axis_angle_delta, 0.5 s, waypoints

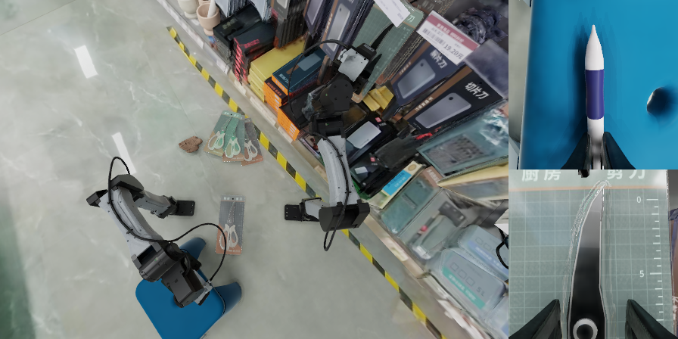R 369 -379 521, 70 -66 27, -69 -72 1, 43. L -255 130 219, -40 7 -92, -78 51 37, 9. Camera -108 -102 957, 31 4 -95, 5 -100 -3

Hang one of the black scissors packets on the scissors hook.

right position: 3.2 -3.3 -0.7; rotation: -0.65 -0.72 -0.24 8.1; gripper: 0.0
left position: 0.0 0.0 0.0; rotation: -0.26 -0.24 -0.94 0.4; gripper: 0.0
